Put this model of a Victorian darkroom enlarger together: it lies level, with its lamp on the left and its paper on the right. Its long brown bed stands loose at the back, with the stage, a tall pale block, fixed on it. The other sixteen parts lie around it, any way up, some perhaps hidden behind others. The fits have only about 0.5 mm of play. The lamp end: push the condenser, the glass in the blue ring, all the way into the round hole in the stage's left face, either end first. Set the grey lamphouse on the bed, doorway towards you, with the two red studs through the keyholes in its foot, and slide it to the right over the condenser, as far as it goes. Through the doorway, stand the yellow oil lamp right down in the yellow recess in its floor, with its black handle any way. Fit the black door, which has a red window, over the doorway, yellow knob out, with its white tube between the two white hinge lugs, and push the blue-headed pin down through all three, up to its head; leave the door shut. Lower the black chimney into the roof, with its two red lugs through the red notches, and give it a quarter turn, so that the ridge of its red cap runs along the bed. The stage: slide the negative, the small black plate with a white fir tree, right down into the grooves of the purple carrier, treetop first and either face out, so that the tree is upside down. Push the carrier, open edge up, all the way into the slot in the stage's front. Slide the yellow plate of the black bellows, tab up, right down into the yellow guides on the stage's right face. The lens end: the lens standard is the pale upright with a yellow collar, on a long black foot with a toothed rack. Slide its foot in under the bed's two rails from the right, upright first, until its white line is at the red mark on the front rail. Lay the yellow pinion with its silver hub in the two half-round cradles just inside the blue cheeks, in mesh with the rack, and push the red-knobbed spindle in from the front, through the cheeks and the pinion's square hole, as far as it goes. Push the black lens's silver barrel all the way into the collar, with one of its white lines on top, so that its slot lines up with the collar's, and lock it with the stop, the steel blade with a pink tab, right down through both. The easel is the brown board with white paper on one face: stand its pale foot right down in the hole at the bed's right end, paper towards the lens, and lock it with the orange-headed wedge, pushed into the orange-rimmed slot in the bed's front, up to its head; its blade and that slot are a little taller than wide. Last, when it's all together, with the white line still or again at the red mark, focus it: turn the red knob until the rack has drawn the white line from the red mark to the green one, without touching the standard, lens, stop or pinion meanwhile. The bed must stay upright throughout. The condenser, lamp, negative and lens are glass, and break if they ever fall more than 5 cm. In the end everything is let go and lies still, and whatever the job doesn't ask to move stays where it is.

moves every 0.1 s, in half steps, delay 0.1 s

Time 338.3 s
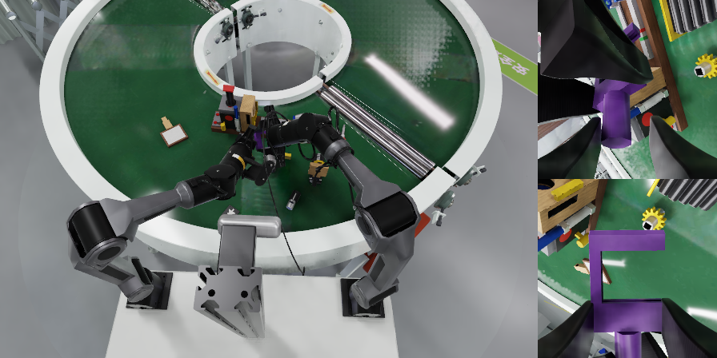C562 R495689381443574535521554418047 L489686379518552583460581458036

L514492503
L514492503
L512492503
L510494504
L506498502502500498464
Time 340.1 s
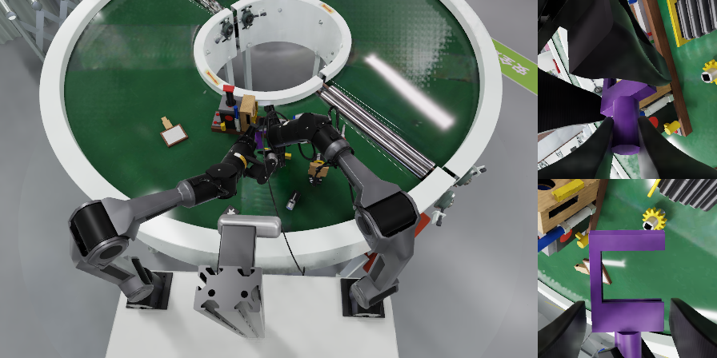C562 R496689381443574535521554419060 L491685380520551584462583459018

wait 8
R508490496
R516482489
R525472485
R533466482
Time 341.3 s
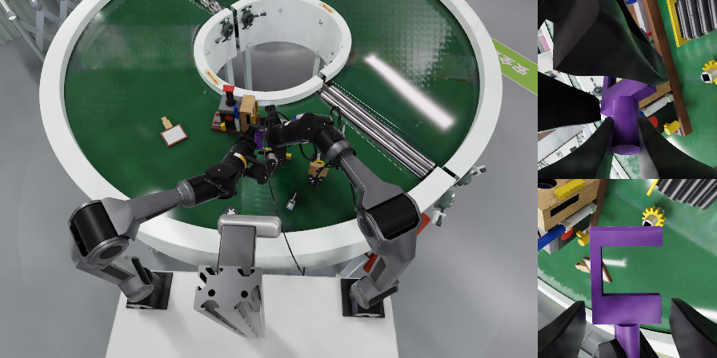C562 R497687380443574535521555419061 L490685380520551584462583459018

R525478489
R516492493
R508504498
R506506500
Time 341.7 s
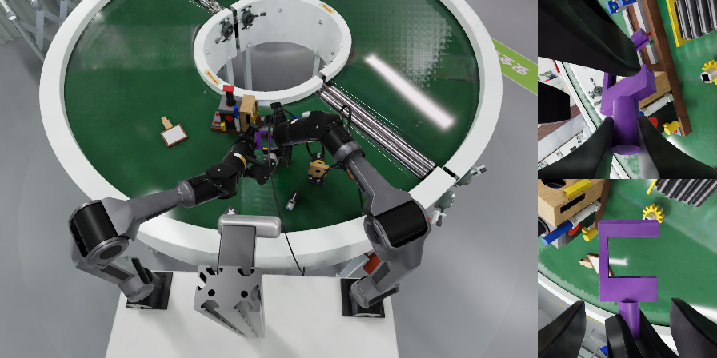C562 R500682378442573536520555419061 L490685380520551584462583459018

R506506502
R506506502
R504504502
R502504502
hold
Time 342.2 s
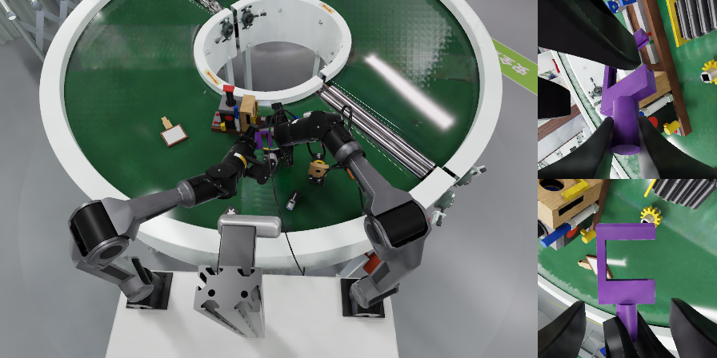C562 R500683378443574535520555419061 L490685380520551584462583459018

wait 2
L486494495498496496490
L471490487498494494490
L457480484493488486490
L449478484489484479490
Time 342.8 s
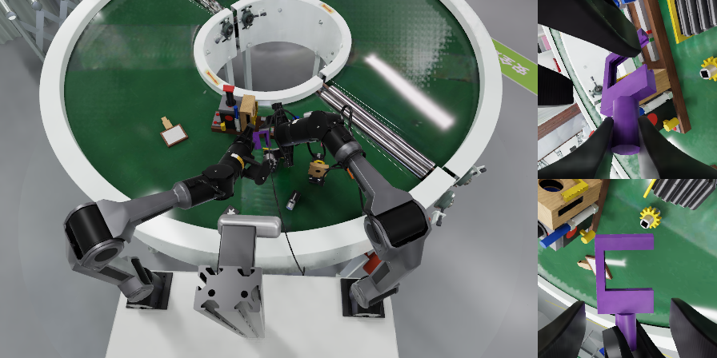C562 R500683378443574535521554419061 L488683378520551584463583458018

L443474487487480471490
L439476485484478467490
L445478485484478465490
L451480484484478463490
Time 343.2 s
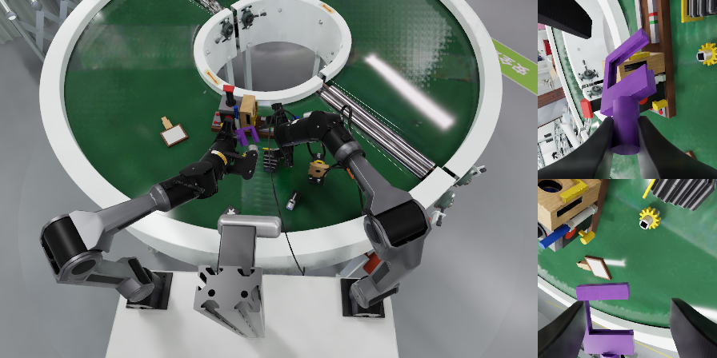C562 R500683378443574535521554418061 L478677376518552583483585451018

L459484484484480461490
L463484486484480459490
L469486485486482459490
L473486485486482459490
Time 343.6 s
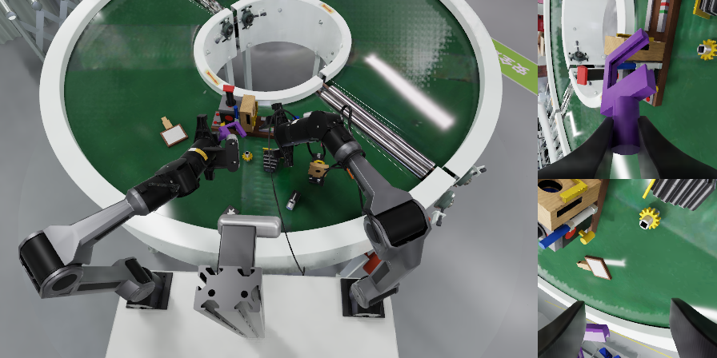C562 R500683378443574535521554418061 L469672373518554582508583444018

L477488485488484457490
L481488487488484455490
R490504498502494498500 L485488489490484454490
R482510495502488496500 L492484490492486454490
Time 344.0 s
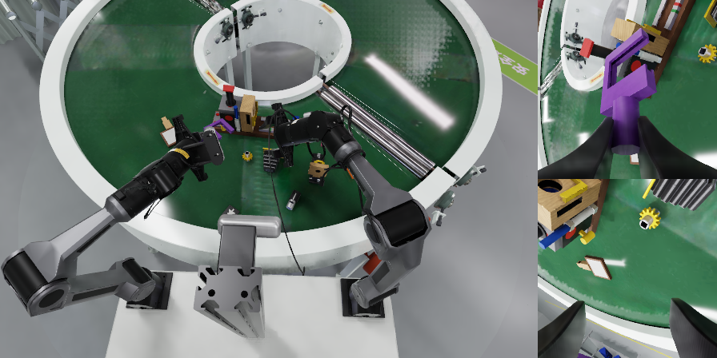C562 R500683378443574535521554419061 L460669370518554582533575443018

R471524487504480490500 L494484490494486452490
R463536480505472486500 L496484492494488452490
R459544472509464482500 L498484492496488452490
R460546468511460479500 L502482494498488452490
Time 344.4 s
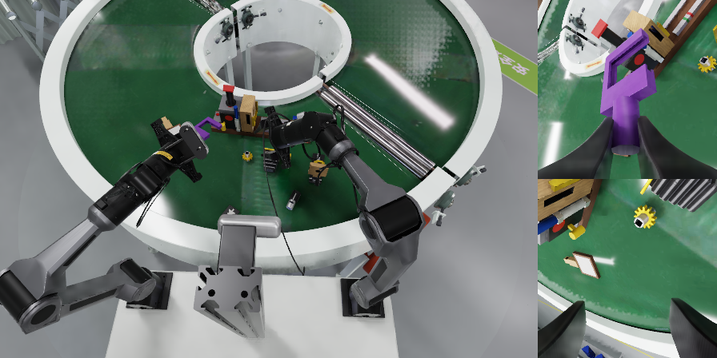C562 R497688377443577530532554422061 L454666367519554582556563446018

R464542466513458479500 L502480494498488450490
R466542464513458479500 L502480496498488450490
R470540461513458479500 L502482496500490450490
R472538459513458479500 L504482496500490448490
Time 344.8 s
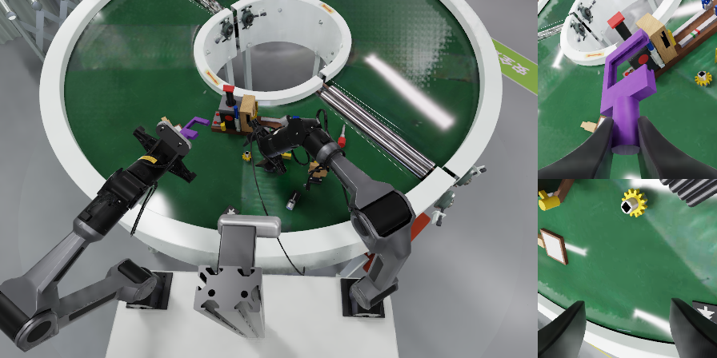C562 R491694372446581523554555436061 L448664364521552583574547452018

R476536457513456479500 L504482496502488448490
R478536457513456477500 L502482496502488448490
R480536457511456477500 L500484494504488448490
R480534459511456479500 L500484494504488450490
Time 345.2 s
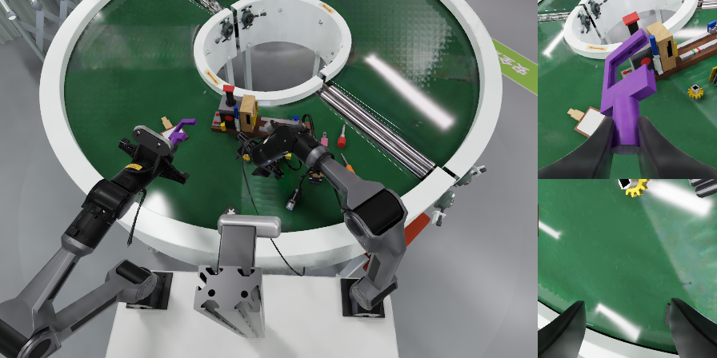C562 R487700367450585517573552456061 L443663360522548585588527461018

R482528461513456479500 L502486494506490454490
R482524461515456481500 L502488496506492458490
R484522463515456481500 L508488502508494464490
R486522463513456481500 L512488505509498470490
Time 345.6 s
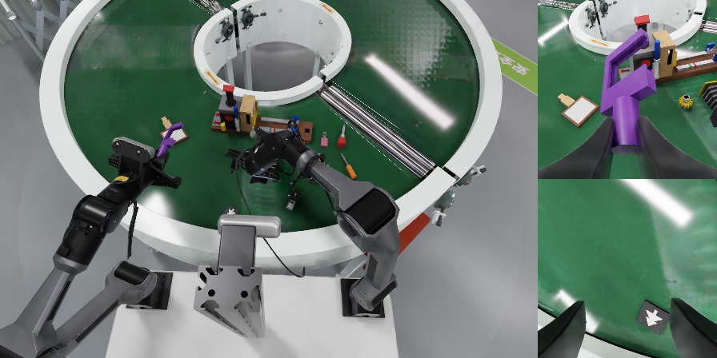C562 R483705361455589512586546478061 L439664354524545586595508470018

R488522463513456479500 L517486515509500480490
R490520464513456479500 L519482521509502486490
R490518464513456479500 L521480525510504490490
R492518466513456481500 L521480527510504490490
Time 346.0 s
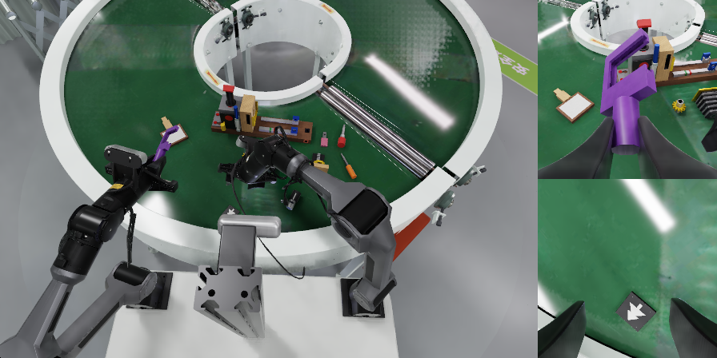C562 R481709356462592508592538503061 L438664352524542587596501472018

R492518466513456481500 L521480527510504492490
R494518466513454479500 L521480527510504492490
R494516468513454479500 L519482525510504492490
R497514470513454479500 L515484517508504494490
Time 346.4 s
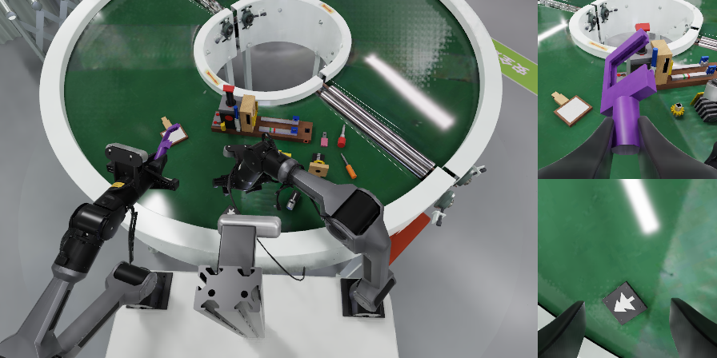C562 R479712352468595506592529528061 L439664353526541588596500472018

R499514470513456479500 L509486512508502496490
R499514472513456479500 L502490506
R499514474513456479500 L500494502
R501514474513454479500
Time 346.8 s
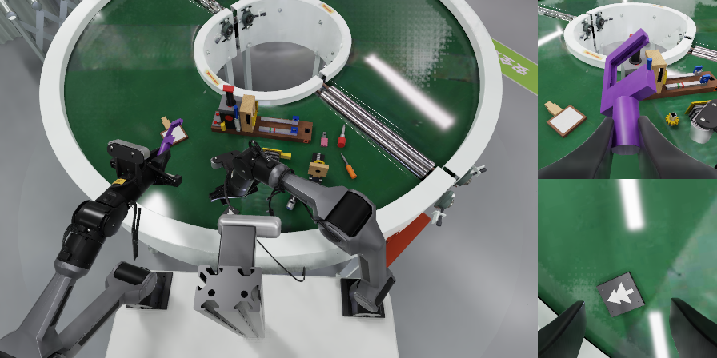C562 R477715348475597506584518551061 L441662355528537588595499470018

R501514476513456479500
R501514476513456479500
R505510484509470484500
R505508486507476486500
